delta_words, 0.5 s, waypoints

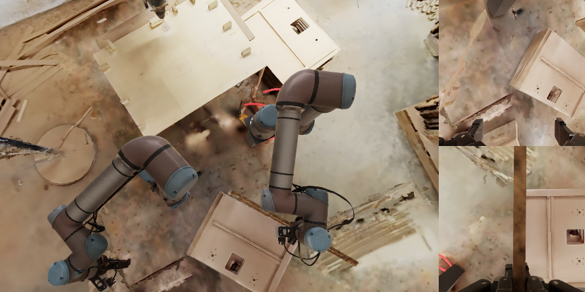R 311 1180 -165, 0 100 0, -49 0 -87, 13. L -420 1209 -316, 33 93 -13, 94 -33 3, 88. Camera 1894, 0 99 15, 100 0 0

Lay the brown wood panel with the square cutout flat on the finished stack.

R close 13 L right 131 down 22 near 11 tipaway 2 ccw 21 tipright 4
